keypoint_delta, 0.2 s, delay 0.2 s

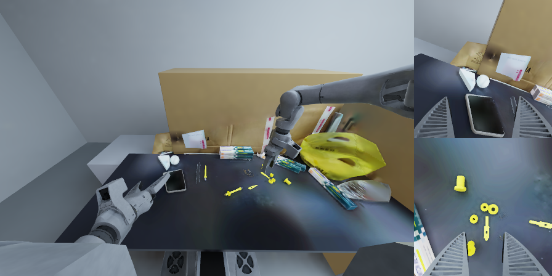R 352 518 476, 1 100 -1, -83 0 -56, 65. L -221 426 324, 4 39 92, 93 -34 11, 119. Base. Camera 578, 0 55 83, 100 -1 0

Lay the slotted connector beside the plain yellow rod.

R497499501503500503495500498 L500500500496502500504499501 B500500500
